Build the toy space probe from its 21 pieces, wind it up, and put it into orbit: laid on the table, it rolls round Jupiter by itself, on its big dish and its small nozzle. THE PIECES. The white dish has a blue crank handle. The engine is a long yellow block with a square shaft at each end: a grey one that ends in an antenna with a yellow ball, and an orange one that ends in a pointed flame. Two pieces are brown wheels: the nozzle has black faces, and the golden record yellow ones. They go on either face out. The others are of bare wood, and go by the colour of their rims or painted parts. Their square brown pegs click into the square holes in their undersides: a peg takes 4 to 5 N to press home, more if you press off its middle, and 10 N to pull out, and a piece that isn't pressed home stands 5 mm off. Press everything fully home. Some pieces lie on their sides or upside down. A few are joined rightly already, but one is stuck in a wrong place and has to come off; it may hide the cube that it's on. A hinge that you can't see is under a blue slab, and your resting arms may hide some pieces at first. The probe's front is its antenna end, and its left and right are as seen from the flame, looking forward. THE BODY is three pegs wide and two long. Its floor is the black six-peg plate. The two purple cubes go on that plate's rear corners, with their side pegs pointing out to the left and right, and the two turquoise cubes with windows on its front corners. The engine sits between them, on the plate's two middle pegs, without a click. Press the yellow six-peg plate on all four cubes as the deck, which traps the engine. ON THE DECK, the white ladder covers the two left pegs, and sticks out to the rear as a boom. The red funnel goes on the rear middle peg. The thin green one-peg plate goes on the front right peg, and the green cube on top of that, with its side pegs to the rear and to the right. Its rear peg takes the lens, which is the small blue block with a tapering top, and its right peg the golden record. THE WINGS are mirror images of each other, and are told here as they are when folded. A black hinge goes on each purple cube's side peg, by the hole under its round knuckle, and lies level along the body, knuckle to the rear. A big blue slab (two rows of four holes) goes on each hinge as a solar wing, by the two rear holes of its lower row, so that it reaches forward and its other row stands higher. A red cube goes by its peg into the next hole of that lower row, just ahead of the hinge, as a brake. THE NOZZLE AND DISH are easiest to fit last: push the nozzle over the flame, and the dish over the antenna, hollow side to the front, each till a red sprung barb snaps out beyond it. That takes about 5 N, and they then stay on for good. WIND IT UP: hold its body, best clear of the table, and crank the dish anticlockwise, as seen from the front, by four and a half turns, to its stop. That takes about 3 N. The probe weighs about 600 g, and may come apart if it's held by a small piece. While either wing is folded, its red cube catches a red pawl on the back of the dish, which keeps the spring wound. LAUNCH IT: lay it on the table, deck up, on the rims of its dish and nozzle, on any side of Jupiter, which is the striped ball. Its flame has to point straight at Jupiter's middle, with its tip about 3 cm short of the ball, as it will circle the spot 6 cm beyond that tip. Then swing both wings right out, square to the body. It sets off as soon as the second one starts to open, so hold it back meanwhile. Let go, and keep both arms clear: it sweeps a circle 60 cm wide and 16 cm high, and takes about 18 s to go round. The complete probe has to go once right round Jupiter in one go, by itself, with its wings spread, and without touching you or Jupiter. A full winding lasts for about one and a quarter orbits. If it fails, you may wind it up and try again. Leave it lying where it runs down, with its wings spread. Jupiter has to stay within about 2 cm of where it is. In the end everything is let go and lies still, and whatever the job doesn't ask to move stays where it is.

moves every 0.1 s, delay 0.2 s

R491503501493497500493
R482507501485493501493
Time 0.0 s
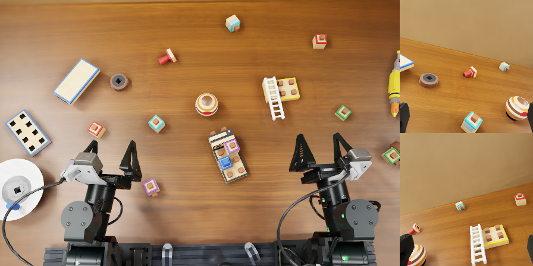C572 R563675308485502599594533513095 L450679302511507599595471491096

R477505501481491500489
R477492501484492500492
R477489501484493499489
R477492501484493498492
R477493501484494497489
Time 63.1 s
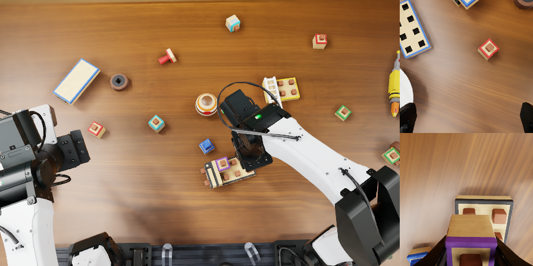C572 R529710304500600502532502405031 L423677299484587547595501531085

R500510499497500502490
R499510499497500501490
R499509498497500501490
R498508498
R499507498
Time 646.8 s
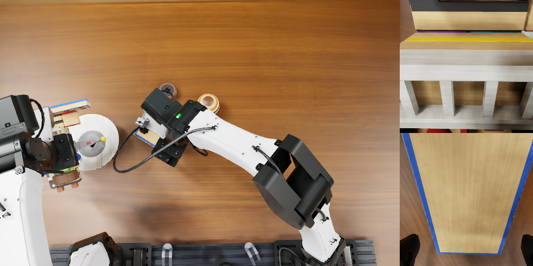C572 R479718315480598509545501589085 L419679294482596523594510532063

R506513493498500498500
R508512496499500497500
R508511496
R508510496
R508510496
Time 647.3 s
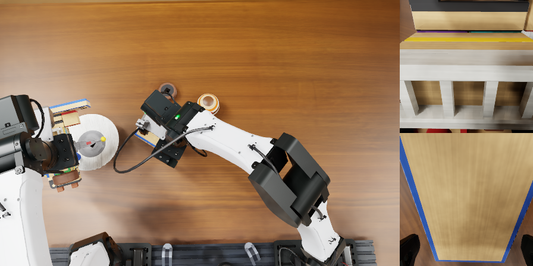C572 R479719315480598509545501589085 L419679294482596523594510532063

R508510495
R508510496
R508510496
R506507496
R504505498
R502502500
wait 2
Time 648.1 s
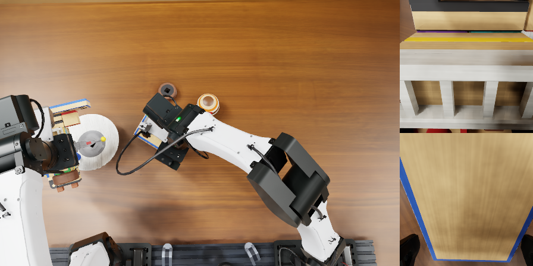C572 R481722313482598507545501589085 L419679294482596523594510532063

hold
R500500500500500500467
R500500500500500500467
R500500500500500500485
R500500500500500500490
R500500500500500500490
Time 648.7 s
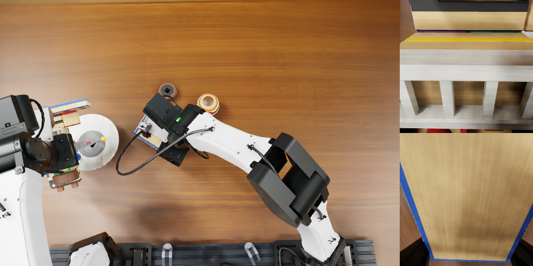C572 R481722313482598508545501589064 L419679294482596523594510532063

R500500500500500500490
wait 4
R498485500500500502490
R496470501501500503490
R494465501501499504490
R489462508508505507490
R484459515515511510490
R480456517518516513490
R481458511517519514490
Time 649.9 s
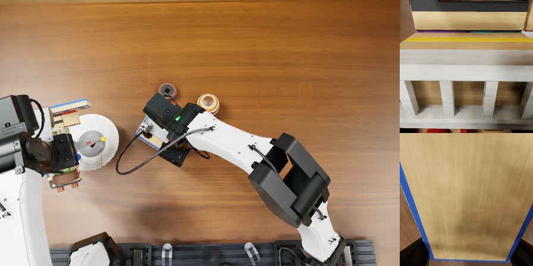C572 R480719314481598511547499588064 L419679294482596523594510532063

R482464508514520516490
R484467507512521516490
R486466505511521518490
R485464505510521519490
R486461503509520520490
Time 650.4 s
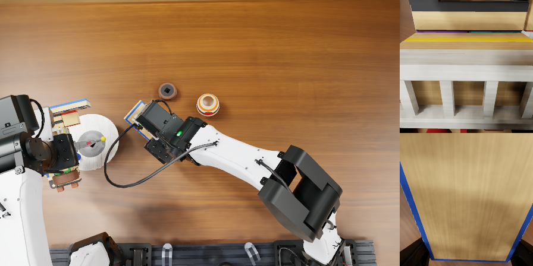C572 R472713318470589533565494575064 L419679294482596523594510532063

R486460503509520521490
R489458502508520522490
R491457502508520523490
R492455502508519525490
R493453501507519525490
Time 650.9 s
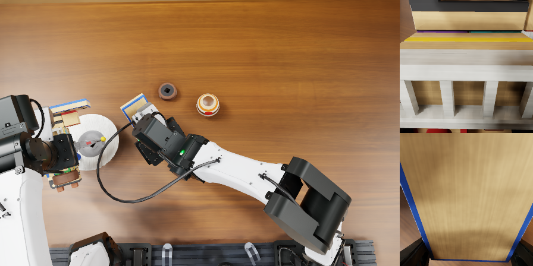C572 R467706318459577549580505559064 L419679294482596523594510532063

R496454499505518525490 L506499514499501493490
R496454498505517525490 L513499528499502486490
R499460500504513520490 L513498527500502486490
R500461499503512520490 L519496529502501483490
R500460499503513521490 L523494533502501480490
